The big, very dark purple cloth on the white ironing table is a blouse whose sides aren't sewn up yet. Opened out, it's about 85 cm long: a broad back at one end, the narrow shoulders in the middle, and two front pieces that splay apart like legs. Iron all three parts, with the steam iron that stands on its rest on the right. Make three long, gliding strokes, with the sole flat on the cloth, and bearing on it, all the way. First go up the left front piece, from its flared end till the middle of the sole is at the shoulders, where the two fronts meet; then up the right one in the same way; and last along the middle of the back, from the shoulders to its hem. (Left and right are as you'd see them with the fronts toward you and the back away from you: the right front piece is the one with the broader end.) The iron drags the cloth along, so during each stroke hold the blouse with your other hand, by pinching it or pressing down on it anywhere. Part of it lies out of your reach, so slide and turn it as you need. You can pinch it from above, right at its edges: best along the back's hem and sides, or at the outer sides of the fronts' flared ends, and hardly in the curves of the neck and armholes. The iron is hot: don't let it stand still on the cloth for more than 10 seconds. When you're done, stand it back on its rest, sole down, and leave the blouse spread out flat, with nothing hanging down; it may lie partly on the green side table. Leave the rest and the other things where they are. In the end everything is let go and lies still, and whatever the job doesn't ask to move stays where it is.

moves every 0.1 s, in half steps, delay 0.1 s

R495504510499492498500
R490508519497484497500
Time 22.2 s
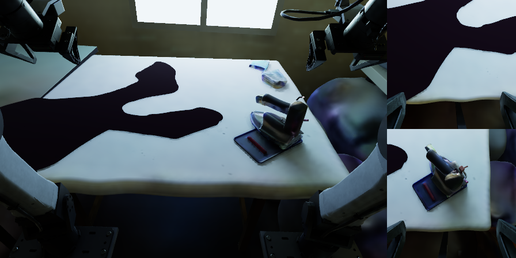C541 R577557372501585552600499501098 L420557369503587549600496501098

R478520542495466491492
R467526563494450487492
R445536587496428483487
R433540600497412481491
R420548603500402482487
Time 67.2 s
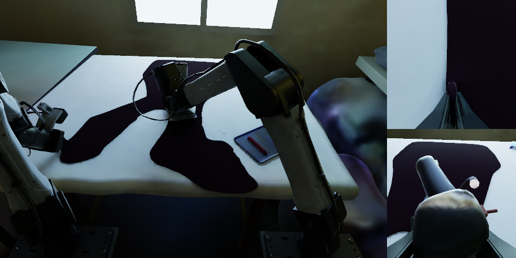C541 R487608430506536593600495495048 L395633379515577562598494483009

R470646520463482482490
R475604511468482491490
R472560511473482499490
R474494519479484510490
R471430530487488519490
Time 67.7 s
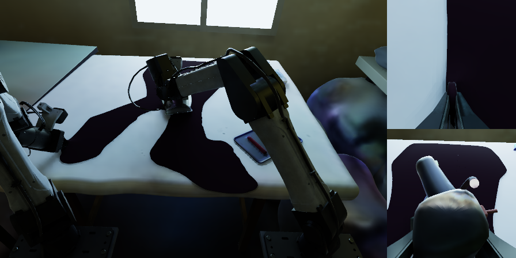C541 R484606438508539592600494493048 L395633379515577562598494483009

R475396527489490520490
R478370524493492522490
R479388513498492523490
R481428503501492520490
R477488498497490515490
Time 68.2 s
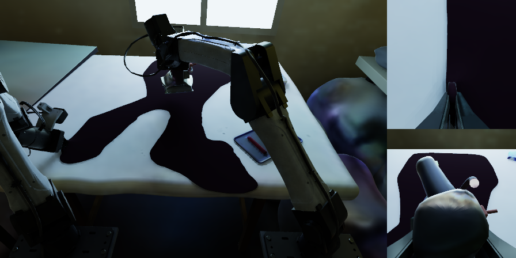C541 R484581442508543590600498492048 L395633379515577562598494483009

R479526494491490508490
R478524496492488509490
R471510504499488514490
R467498510506490519490
R462494514508490522490
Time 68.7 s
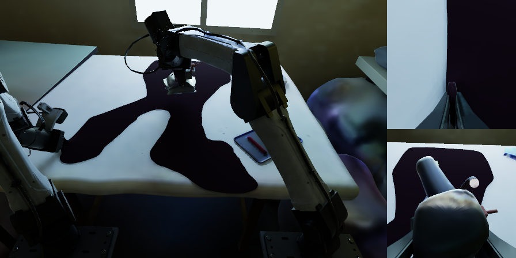C541 R487585439511549586599492492048 L395633379515577562598494483009

R465492514508490522490
R468490515509490519490
R471490515510492518490
R476484515513494515490
R480474520515498514490
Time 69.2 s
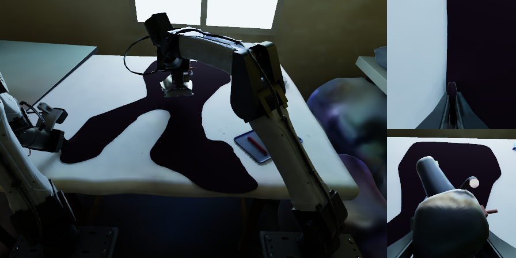C541 R484589438506554584600494496048 L395633379515577562598494483009

R481460521519500516490
R483446526523502517490
R481446527523502517490
R481446527523502517490
R483446523523502517490 L497498500
R482448518523502517490 L497496500
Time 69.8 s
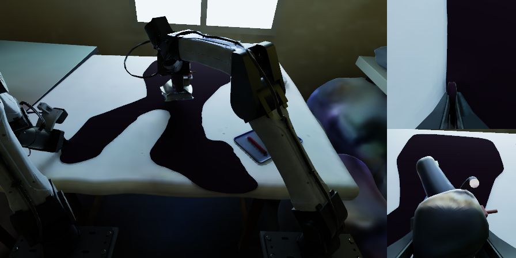C541 R484591438506555583600494497048 L395633379515577562598494483009

R482452510523502517490 L494494505500506500492
R486454502523504517490 L491490511500510500492
R489458494522506516490 L480490520500518500492
R490452482522506516490 L474490525502524499492
R493436477523506514490 L471492528502530499492
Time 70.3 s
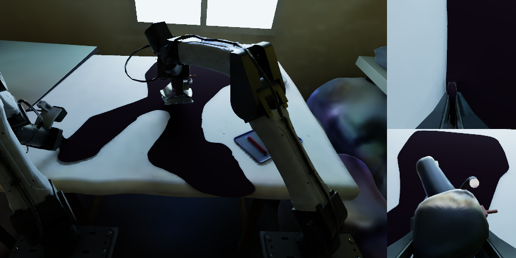C541 R484597436507558581600492497048 L391633382518578560597495477009

R493418477528508518490 L474494528503534497492
R496410480528508518490 L477494528502538496492
R499418480530510516490 L481496527502538493492
R503428482529512515490 L484496524502538493492
R507436481527512513490 L486496520502538493492
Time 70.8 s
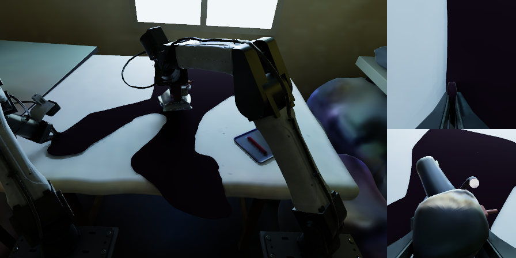C541 R483596429506558582600493498048 L383632389527578556592497461009

R511444480525514510490 L489496518501536492492
R514446480523514509490 L490496513501534492492
R514450477525514508490 L498496507501526492492
R515452474525516508490 L504498499499520490492
R517468462528516508490 L510502494499512490492
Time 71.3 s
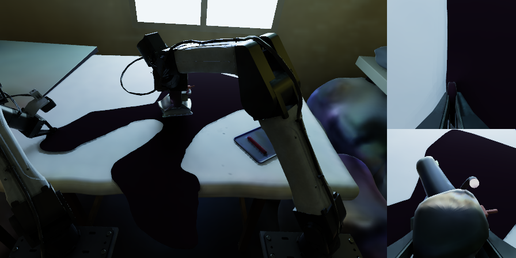C541 R484598422508558581600492496048 L377633395537578550582498443009

R519482452531516508490 L512504492499508490492
R522510439529514506490 L510504494501504492492
R523534432527512503490 L510506494499502493492
R528576431516508497490 L509504495499502493492
R532614430505502490490 L509504495498502491492
